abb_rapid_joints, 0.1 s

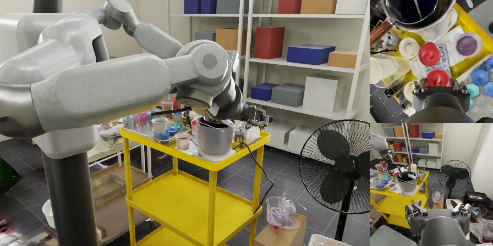R joints 42 -55 -64 124 54 -32 -52, 297 -447 274, 76 31 -57, 40 -92 3, 89. L joints 139 78 -78 -71 -33 14 47, 589 46 61, 15 -9 -98, -85 50 -17, 67. Camera -266 -900 536, 60 73 -34, 77 -63 0
T_ROB_R: MoveAbsJ [42.3,-54.7,-64.5,124.4,54.3,-32.0,-52.3], vmax, fine, tool0;
T_ROB_R: g_MoveTo 89.4;
T_ROB_L: MoveAbsJ [139.1,78.1,-77.5,-70.6,-32.9,14.0,47.4], vmax, fine, tool0;
T_ROB_L: g_MoveTo 66.5;

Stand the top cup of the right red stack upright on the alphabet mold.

T_ROB_L: MoveAbsJ [139.7,78.2,-77.5,-70.4,-32.8,14.2,46.9], vmax, fine, tool0;
T_ROB_L: g_MoveTo 59.8;
